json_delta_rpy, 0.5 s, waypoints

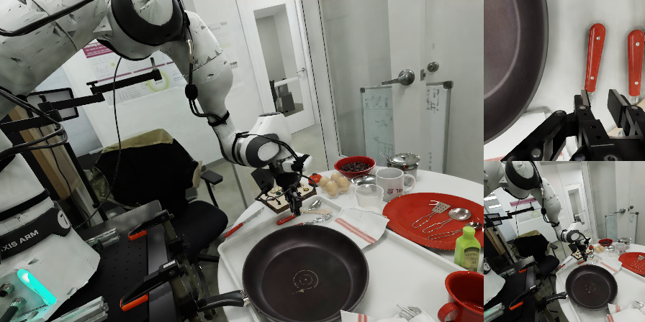R 581 138 73, 1 -1 -100, 23 97 -1, 26. Camera 259 -473 548, 28 90 -34, 89 -38 -27

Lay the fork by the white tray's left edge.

{"arm": {"position": {"x": 1.8, "y": -0.7, "z": -55.1}, "rotation": {"roll": 0.4, "pitch": 0.6, "yaw": -3.4}}}
